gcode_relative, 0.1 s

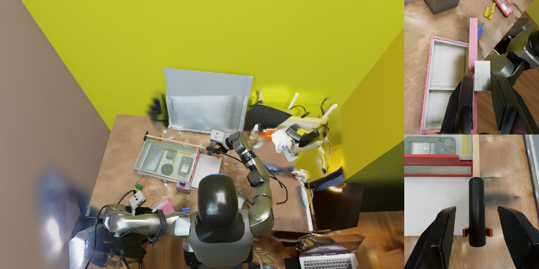R 379 -11 120, 17 59 -79, 96 -28 -1, 42. L 89 271 116, 12 -74 -67, -74 -51 43, 16. Camera -143 41 1156, 50 1 -87, -3 -100 -2

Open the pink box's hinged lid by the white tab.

T1 G91 G1 X0.0 Y0.0 Z0.0 A0.0 B0.0 C0.0 S42.1
T2 G91 G1 X-1.3 Y-1.1 Z0.7 A1.0 B-1.9 C-1.8 S0.1
